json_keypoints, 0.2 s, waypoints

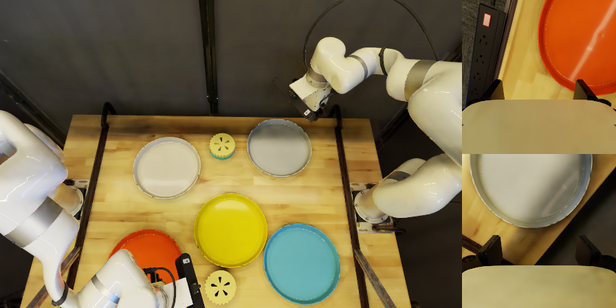R 301 -296 171, 0 1 -100, 82 58 0, 88. L -312 141 119, 0 0 -100, 94 34 0, 88. Camera -291 -29 1057, 43 -1 -90, 1 -100 1
{"right": {"points": [301.1, -296.9, 291.1, 256.9, -327.3, 170.9, 345.1, -265.1, 171.3]}, "left": {"points": [-311.8, 141.2, 238.6, -260.8, 160.1, 118.7, -362.5, 122.8, 118.5]}}

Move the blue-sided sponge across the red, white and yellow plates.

{"done": true}
